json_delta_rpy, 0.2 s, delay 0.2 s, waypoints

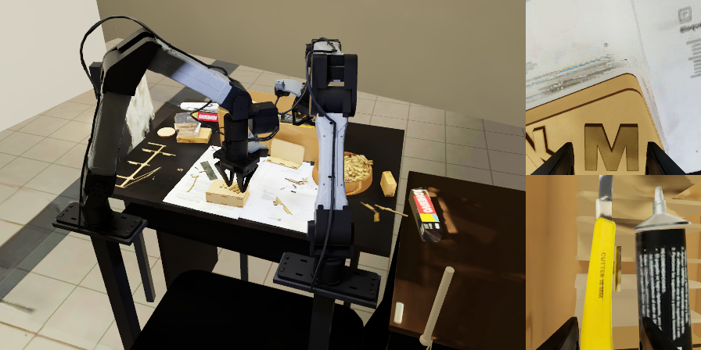R 490 -78 108, 15 39 -91, 98 4 18, 35. L 212 7 44, -1 2 -100, -30 -95 -1, 42. Camera -636 -347 712, 78 26 -57, 32 -95 0

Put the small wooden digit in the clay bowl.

{"right": {"position": {"x": -21.3, "y": -2.8, "z": 50.7}, "rotation": {"roll": -4.7, "pitch": -1.7, "yaw": 6.8}, "grip": 0.37}, "left": {"position": {"x": 6.1, "y": 12.9, "z": 45.9}, "rotation": {"roll": -0.7, "pitch": 0.1, "yaw": -0.3}}}
